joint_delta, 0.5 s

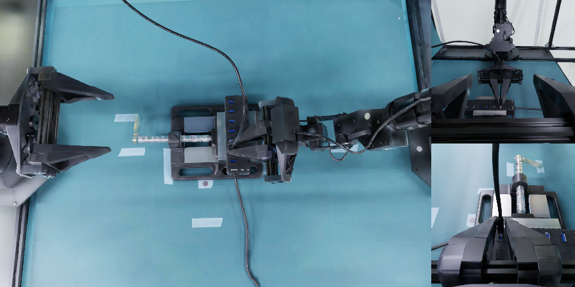R joints -2 13 49 -6 -38 3, 3 -16 87, -3 91 -42, 100 4 -1, 7. L joints 0 -53 69 0 -14 -1, -2 177 296, 0 -100 -4, -100 0 2, 70. Camera -149 -3 799, 22 4 -98, -1 -100 -4

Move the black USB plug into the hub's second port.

R499507506502487499493
